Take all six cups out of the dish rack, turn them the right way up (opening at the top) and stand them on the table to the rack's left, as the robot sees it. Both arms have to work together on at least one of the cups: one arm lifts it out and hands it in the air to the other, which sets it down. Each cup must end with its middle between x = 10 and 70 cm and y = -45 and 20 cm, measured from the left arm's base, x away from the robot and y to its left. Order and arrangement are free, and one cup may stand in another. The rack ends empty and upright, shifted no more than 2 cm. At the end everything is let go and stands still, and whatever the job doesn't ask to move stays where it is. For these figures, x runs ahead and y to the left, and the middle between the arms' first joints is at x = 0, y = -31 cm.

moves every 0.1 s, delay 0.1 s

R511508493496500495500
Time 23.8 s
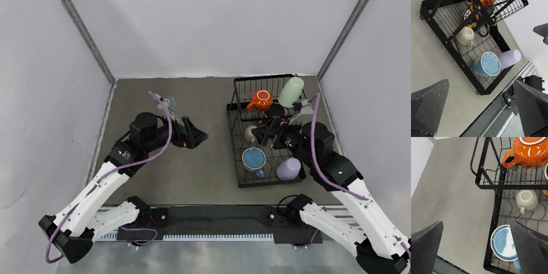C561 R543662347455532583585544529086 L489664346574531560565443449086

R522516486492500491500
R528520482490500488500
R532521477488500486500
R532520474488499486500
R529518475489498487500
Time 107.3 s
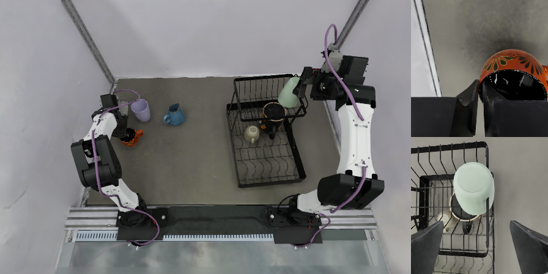C561 R585662387482561578598517509084 L394724377477590536597524501004

R498503509501499500500 L500504503500503499497
R495507517 L501509506500506498497
R493511523501498499500 L501514506499508498497
R492512527502498499500 L502517507498509498497
R492511527503498499500 L501514504498507499497
R494509526504498499500 L500509502498504499497
R496505520504499499500 L499504501
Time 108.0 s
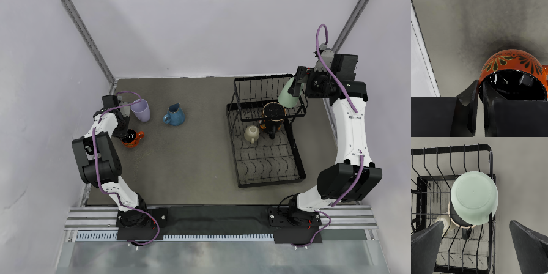C561 R583668393480563575598517511084 L395728377479591535597524495004

R496504518504499500500 L500503502
R496503516504499500500 L500503501
R495503516504499500500 L500503501
R495504515504498500500 L500503501
R495504514503498500500 L500503502
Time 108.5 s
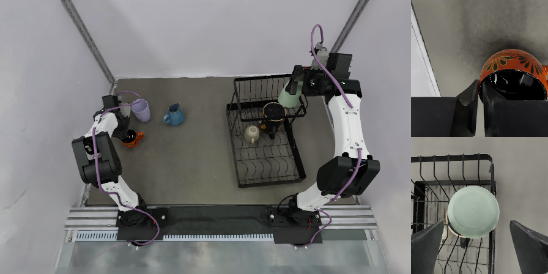C561 R582671398480562575598517513084 L394728377479591535597524494004

R496504513503499500500 L500502502
R496503513503498500500 L500501502
R495502513503498499500 L500501502
R496501511503498500500
R496499509503499499500
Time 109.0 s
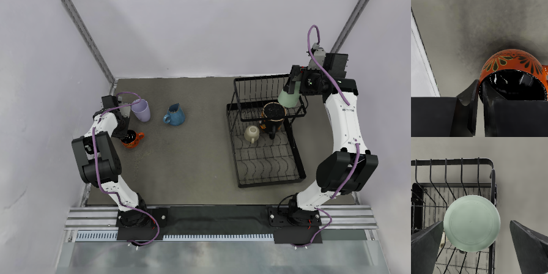C561 R582674401479563575598517513084 L394728377480592535597524493004

R497496507504499499500
R497494506504499499500
R497495506504499500500
R498495505504499500500
R498495505504499500500
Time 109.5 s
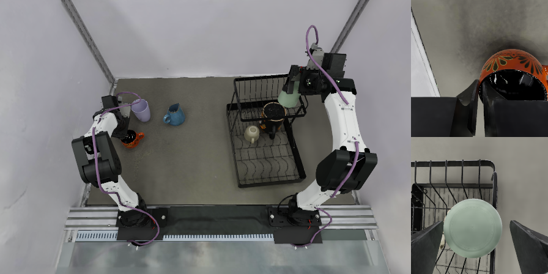C561 R581674402479562575598517514084 L394728377480592535597524493004

R498497503
R499499501
hold
hold
R500499498
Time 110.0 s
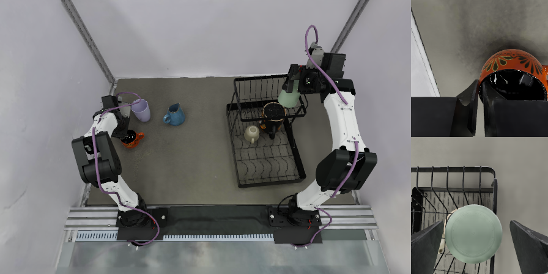C561 R581674403479561577598516515084 L394728377480592535597524493004

R500498498
R500498498
R500498499
R500498499
R500498499
R500498499
R500498499
R500498499
R500498499
R500498499
R500498499
R500498499
R500498499
R500498499
R500498499500500500460 L500500501501500500533
R500499499500500500460 L500499501500501499533
R500499499499500500460 L500499500500501499528
R502500500499501499460 L500497498
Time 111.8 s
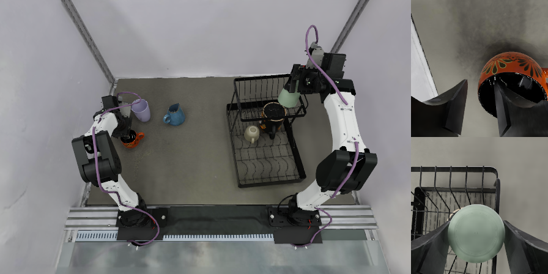C561 R581674403477560577597517515062 L394729378481592535597523492035

R501490500499501499460 L503478499501499501500
R500480499499501499460 L507462500
R499475500 L512448499502499500500
R499479502 L516439498503498500500
R500494502495501500490 L517447493502498499500
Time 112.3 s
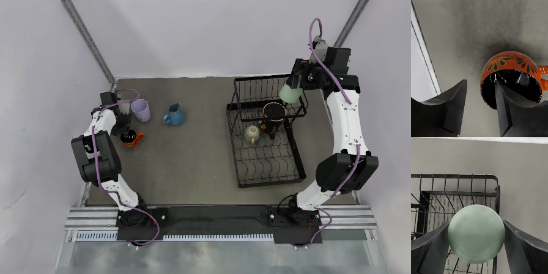C561 R580664403478557579598516516062 L395724380482592536597522492036

R501502501493501500490 L528459490504497494500
R501503499493501500490 L537471488506496489500
R501502499494501500490 L538480487506496488500
R501497497495501500490 L542478493510496486500
R502495497495501500490 L544478496512495485500
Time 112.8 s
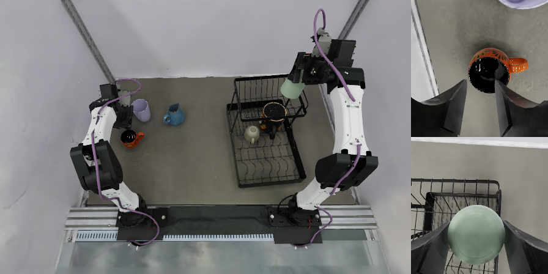C561 R580659402478557579597516516062 L403712381487589543598517495036

R502499498495501500490 L539481498511496486500
R502498500495501500490 L542479501513496485500
R502498500495500500490 L543477501514496484500
R502499502496500500490 L537480499511496486500
R502496502496500500490 L541477500512496484500
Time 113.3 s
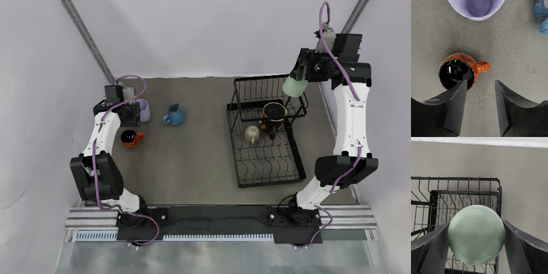C561 R580652400478558578598516515062 L417705382500584555600500500036

R500496500496500500490 L542475501513496482500
R500498502496500500490 L536481499511496485500
R501498501496500500490 L539478499512497483500
R501498501496500500490 L541475500513496482500
R501500503496500500490 L535479500511497484500
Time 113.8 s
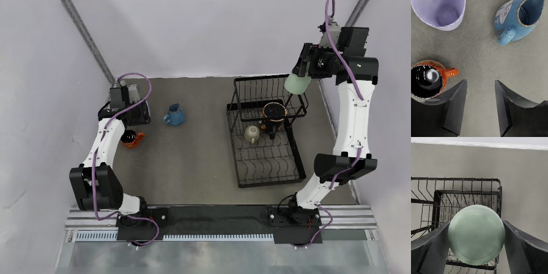C561 R579646398478558579598516515062 L430699383511575565599483502036

R492500501495500506490 L538476500512497483500
R484501499493500512490 L539473501514497482500
R484503501493500512490 L534478500511498484500
R475506503493500517490 L537474499513498483500
R467509505494499522490 L538470502514497481500
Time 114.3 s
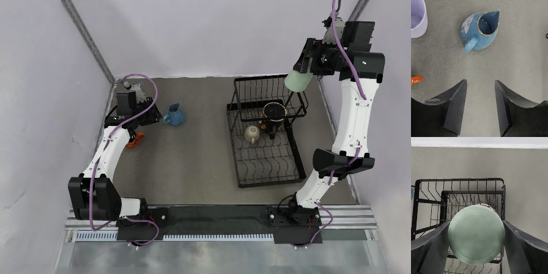C561 R578642396477558578597521513062 L443694384523564574594466501036

R470511507494499520490 L532476500511498484500
R467507505495500523490 L534471500512497482500
R464495503498500525490 L533468502514496481500
R458493501497500528490 L539466500515496478500
R455491499497500530490 L542462500517496476500
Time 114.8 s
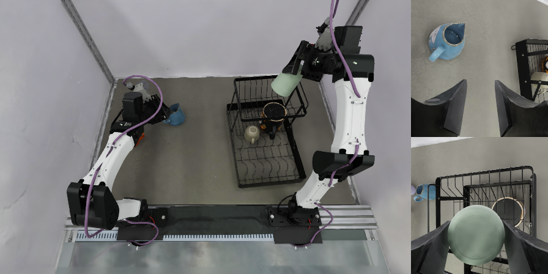C561 R569648395465560572590544507062 L455687384532549581586449497036

R455490499496500531490 L540458502517495475500
R456491499496500532490 L537456502518495474500
R456489500495500532490 L536455502517495473500
R456489500495500532490 L535455500517495473500
R457487500495499532490 L534454499517495472500
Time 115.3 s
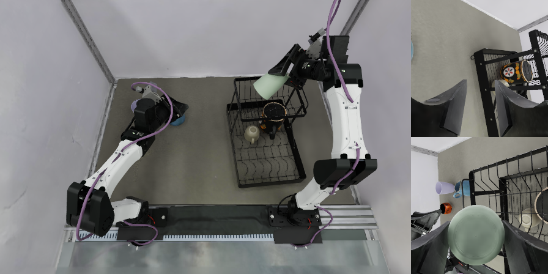C561 R555649393449553568571570499062 L472678384543527586570429487036

R458487499494499532490 L533455499516495472500
R459486498494499532490 L531457499515496471500
R460485498494498531490 L528460499514496472500
R470485499497498524490 L517470499511496478500
R473484500497498522490 L514470496510496480500
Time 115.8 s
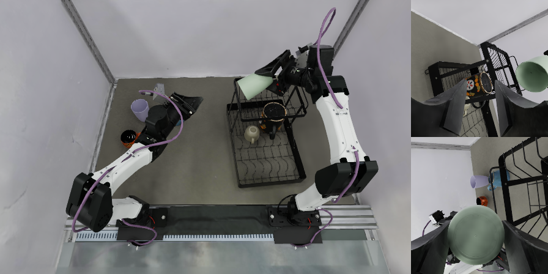C561 R541650391435542563544589488062 L487667384547500588547415475036

R476484500498498520490 L511470495510496481500
R476487497497497519490 L513472494509496481500
R480489497498497515490 L509481495506497485500
R483490498499497514490 L505485496505497487500
R486491499499498512490 L502486496505497489500
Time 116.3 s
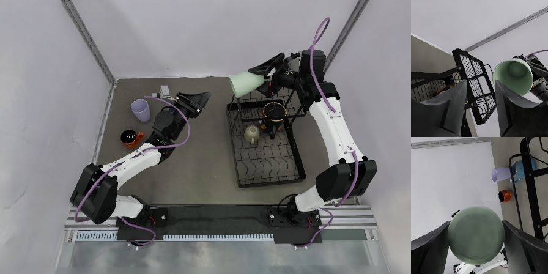C561 R534649391428533561527595481062 L494659383545484588532411467036

R486493498499498511490 L504488494505498490500
R487494498499498510490 L505491494504498491500
R487494498499497509490 L504492494503499492500
R488495498500497509490 L503492494503498492500
R488495498500497508490 L503492494502499492500
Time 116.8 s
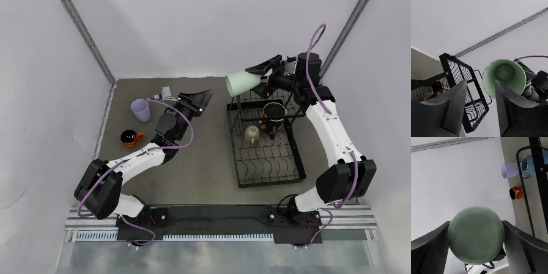C561 R531648391426528561517596477062 L497655383542475587525411463036

R490496498500497507490 L502493495502499493500
R492495498501498505490 L500496496501499495500
R494494498502498504490 L498496497501498496500
R495496498502498503490 L498497496500498497500
R496497498502498502490 L498497496500499497500
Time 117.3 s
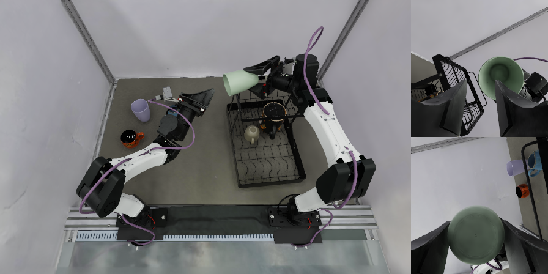C561 R529648391424526560513596475062 L498654382541472587521410461036

R496497498502497502490 L499499496
R496497498502497502490 L498499497
R497497498 L498500497
R498499499 L499500498
L499499498
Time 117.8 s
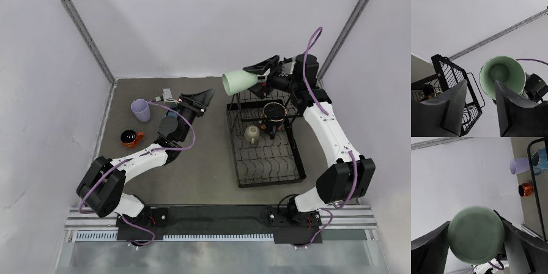C561 R528647390423523559511597478062 L498654382540471587520410461036

L499497498
L499497499
R500502501 L499497499
R500502501 L499497499
R500502501 L499497499
R500502501 L499498499
R500502501
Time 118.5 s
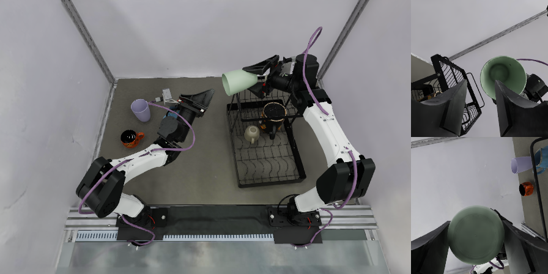C561 R528647390422522559511597478062 L498654382540471587519410461036

R500502501
R500502501
R500502501
hold
hold
R501502501
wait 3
R494500495499498500490 L503499497
R487497489499496501490 L505497495501502500500
R481496484499493501490 L506496493501503500500
R479495481499492501490 L507494492502504500500
R486495485499494501490 L506494492502503500500
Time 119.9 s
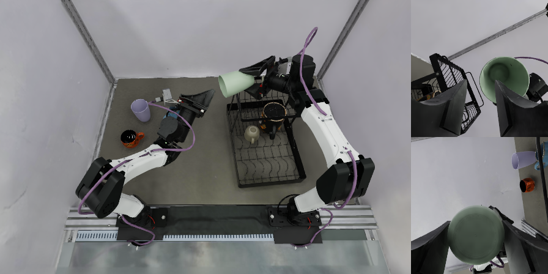C561 R524647388420522556512597478062 L498653381541471587519410461036

R487497487499495501490 L506495493502503500500
R488497488499496501490 L505497494
R487498488499495500490 L505497495
R490498491500496500490 L504497495
R492499493 L504498496
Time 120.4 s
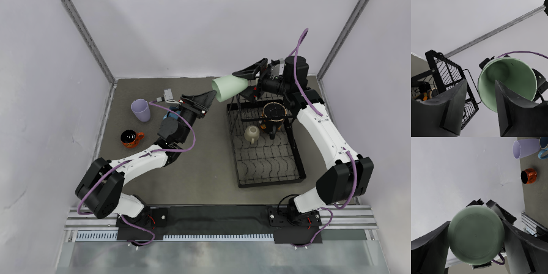C561 R519647384417522550512597478062 L500653379543470585518410460036

R493498494500497500490 L504499497500501500500
R492499493 L503500498
R491499493500497500490 L504501498
R491499493 L504501499
R494499495 L504502499
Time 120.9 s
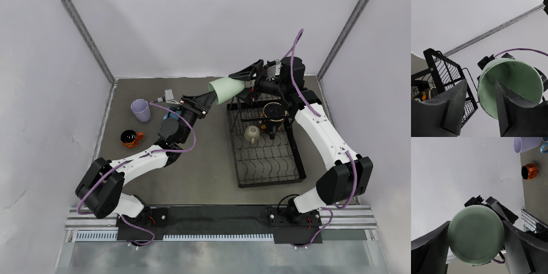C561 R516647382415523548513597478062 L500653379543470585517410459036

R497499497 L503502500
L502502500
L502502500
L502502500
L502502500
L502502500
L501503501
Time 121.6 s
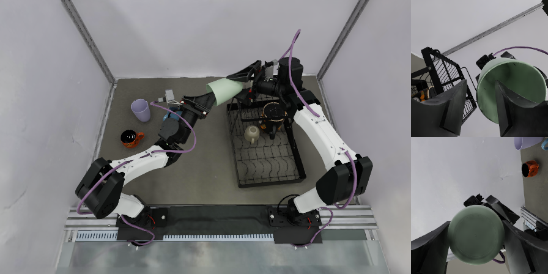C561 R514647381414523546514597478062 L501652378544469585517410459036

L500503502
L500503502
L500503502
L500502502
L499501502
L499501501
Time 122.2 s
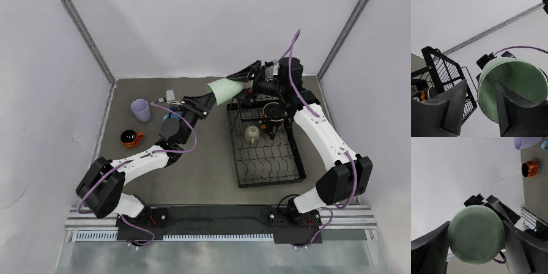C561 R514647381414523546514597478062 L501653378544470585517410459036

hold
hold
hold
hold
L500500500500499501464
L500500500500500501464
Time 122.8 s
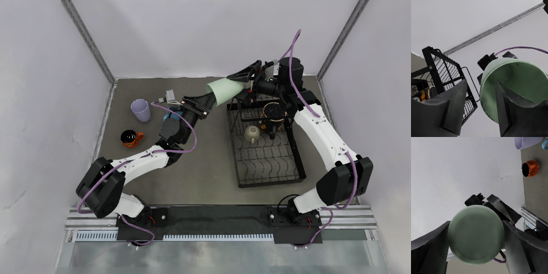C561 R514647381414522546513597478062 L501653378544470585517410459030

L500500500500500501476
L501501500500500502495
L501501500500500502495
L501501500500500502495
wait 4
R500499500500499500524
R500500500500499500524
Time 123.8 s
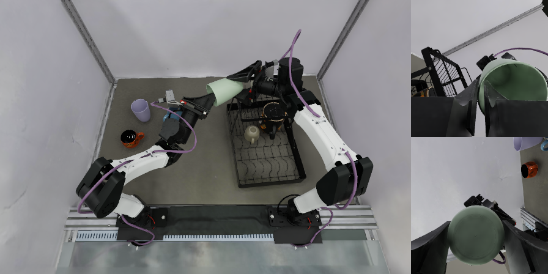C561 R514647381415523547514597478062 L501653378543469585516410459006

R500499500500499500523
R499499500 L500497500
L499495499499501497496
R499498501 L499495499499501496496
R499498500 L499495499500501496496
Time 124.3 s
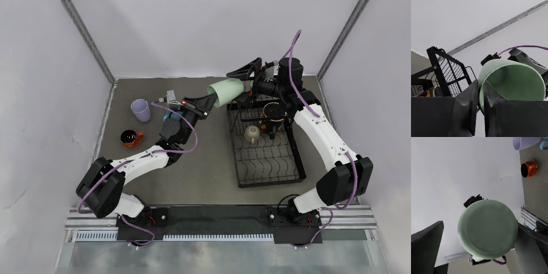C561 R515647381415524547514596477085 L501654379544472585521411460005

R512496493 L489500504499501498496
R525495486501499500500 L479504509
R537494478500499499500 L472509512498502500496
R535495478 L474509509
R528511473502503492500 L477514503497502506496
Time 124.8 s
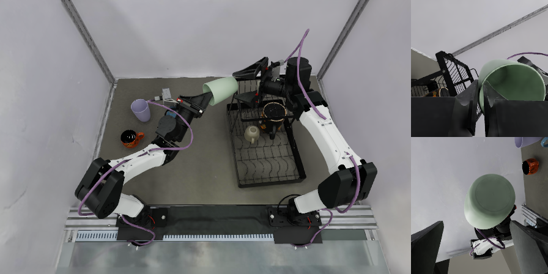C561 R519645379414522546513597477085 L497656382543473586521410462005

R520531471504506485500 L480517499496502511496
R514538478501506485500 L483514497496502511496
R513543479504509481500 L480514499496501513496
R510545481507510479500 L481518499495501516496
R507544486505509481500 L486516499496501513496
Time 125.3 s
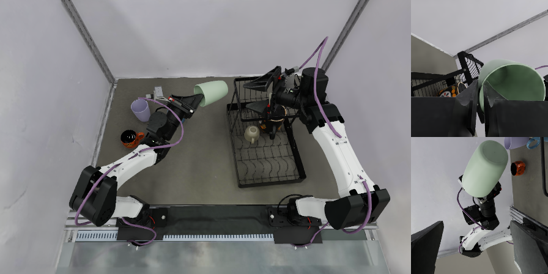C561 R528645368418525551520597484085 L488661384545484588531411468005

R510546487506510479500 L484513500496500514496
R513547490509512477500 L483508500497500515496
R515553492512514474500 L477510500496500517496
R515552494514514473500 L474508501496499518496
R518549501516515472500 L475508500496500519496
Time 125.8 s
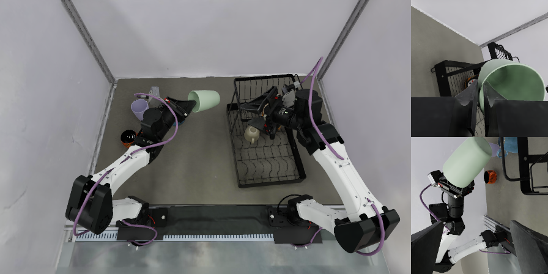C561 R528659358429536561540591493085 L480671384546505589550416479005

R520551506517516472500 L476511499495501520496
R521554510516516471500 L475514499494501520496
R522553512517517471500 L474515498494501520496
R524549513517517471500 L473514498494501520496
R525547513518517471500 L472514498494501521496
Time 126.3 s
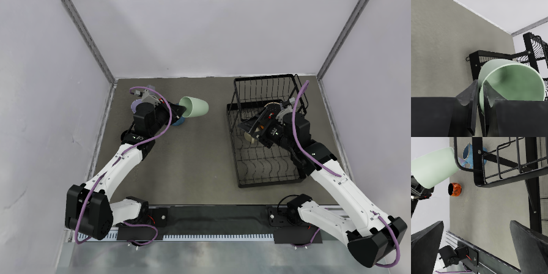C561 R531677354447543573564577502085 L470680383542527587569428489005

R527545513518517471500 L471513498493501521496
R527543512518517472500 L470514499493501521496
R528542511517517471500 L469516499492501521496
R529541509517517471500 L467519500492501521496
R530540507517518471500 L466521500491501522496
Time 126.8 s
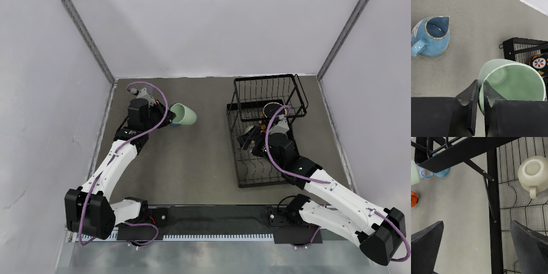C561 R535695354467542584584553506085 L459688380533548582585447497005

R532540506517518471500 L465522500490500522496
R533540503516518471500 L464520500490500522496
R535538501516518471500 L463518501491501522496
R530534499516516472500 L462519500490501522496
R525530497515515474500 L461520500490501522496
